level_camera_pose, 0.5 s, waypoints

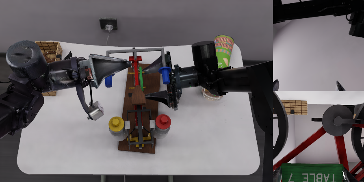R 23 738 364, -98 21 -7, 7 0 -100, 73. L -28 519 303, 98 2 21, -13 83 54, 67. Camera 866, 0 91 42, 100 0 0
R506684341402521493507500400073 L493630326598502521487583554067

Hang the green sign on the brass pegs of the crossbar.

R506684341403522493507499400084 L493630326598502521487583554068
